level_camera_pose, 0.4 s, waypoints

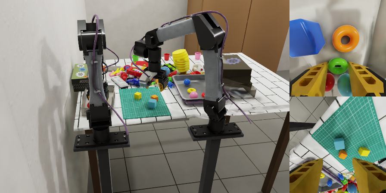R 45 499 1001, 1 100 0, -88 0 47, 63. L -227 585 1027, 0 100 -2, 100 0 -7, 43. Camera 603, 0 48 88, 100 0 0
R511625500501600500412500547063 L443646507500600498600500493043

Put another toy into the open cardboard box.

R509628501501600500411500546063 L443646507500600499600500495000
